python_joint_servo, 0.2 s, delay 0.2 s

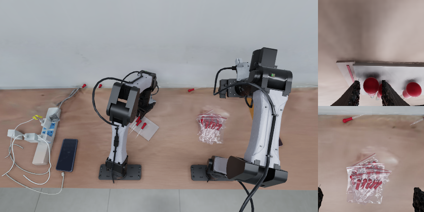R joints -13 77 98 -85 -7 -11, 274 -259 301, 46 2 -89, 1 -100 -2, 94. L joints -19 125 91 -81 -6 14, 291 144 23, -38 25 -89, -57 -82 1, 26. Camera -105 28 859, 48 1 -88, 1 -100 -1
right.servo_j([-0.220, 1.339, 1.712, -1.475, -0.114, -0.200])
right.gripper.move(0.094)
left.servo_j([-0.324, 2.189, 1.581, -1.420, -0.109, 0.245])
left.gripper.move(0.026)

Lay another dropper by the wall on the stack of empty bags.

left.servo_j([-0.315, 1.928, 1.502, -1.353, -0.144, 0.202])
left.gripper.move(0.024)
